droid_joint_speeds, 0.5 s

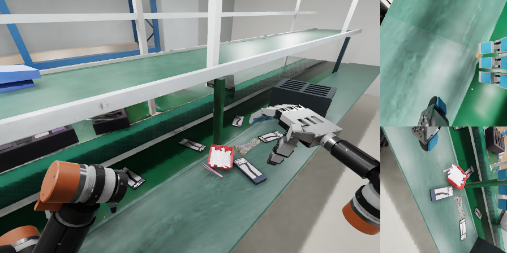R joints 160 -58 11 107 -19 -52 -92, 599 -256 272, 15 15 -98, -96 24 -12, 141, tips -101 -33 150, -163 -199 128, -135 -219 125, -105 -237 123. L joints -124 -107 -54 103 73 -131 135, 471 306 102, -20 -40 -89, -19 91 -36, 92, tips -103 50 143, -127 158 144, -99 175 142, -68 188 140. Torso joints 450. Base. Camera 122 0 649, 85 2 -52, 1 -100 -2

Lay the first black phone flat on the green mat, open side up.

[0.00, 0.00, 0.00, 0.00, 0.00, 0.00, 0.00, 0.00, 0.000, 0.000, 0.000, 0.000, 0.000, 0.000, 0.000, 0.000, 0.000, 0.000, 0.000, 0.000, 0.00, 0.07, -0.09, -0.11, 0.06, 0.01, -0.08, 0.37, 0.000, 0.000, 0.000, 0.000, 0.000, 0.000, 0.000, 0.000, 0.000, 0.000, 0.000, 0.000, 0.000, 0.004, 0.001, -0.006]
